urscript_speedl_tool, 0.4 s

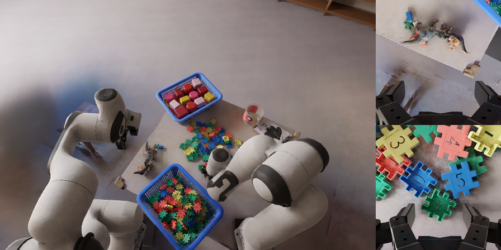R 148 1198 368, 0 100 -1, 86 0 -50, 60. L -263 908 464, -2 100 2, -8 2 -100, 85. Camera 1217, 1 86 51, 100 -1 0

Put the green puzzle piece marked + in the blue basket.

speedl(in_tool([0.000, -0.001, 0.001, 0.01, 0.00, 0.00]), a=5) # right
rq_move(196) # right
speedl(in_tool([0.000, 0.000, 0.000, 0.00, 0.00, 0.00]), a=5) # left
rq_move(0) # left
